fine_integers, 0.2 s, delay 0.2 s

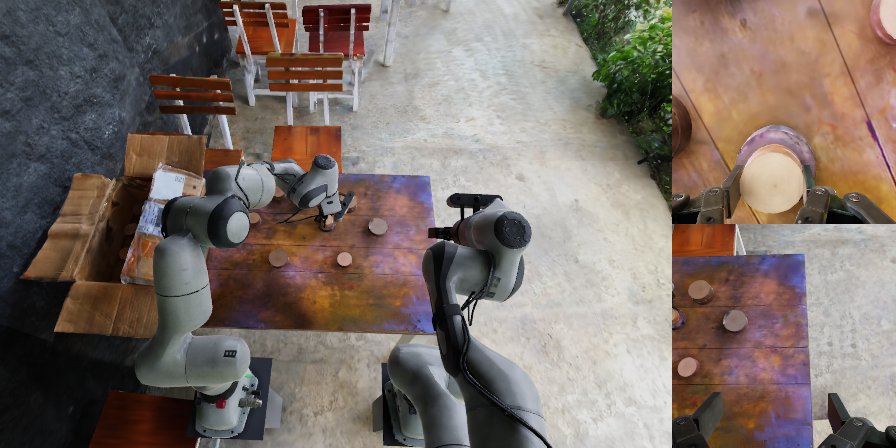R 350 -345 385, 46 -1 -89, 0 -100 1, 88. L 592 15 35, 0 0 -100, -91 41 0, 51. Camera -149 -35 1277, 50 1 -86, 4 -100 1
34981,-34471,38516,30469,2,7366,8766,59152,1534,3459,17090,-26342,-55,5114

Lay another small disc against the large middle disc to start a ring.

34980,-34467,38518,30469,3,7365,8770,59005,1776,4854,16965,-26399,-59,1032
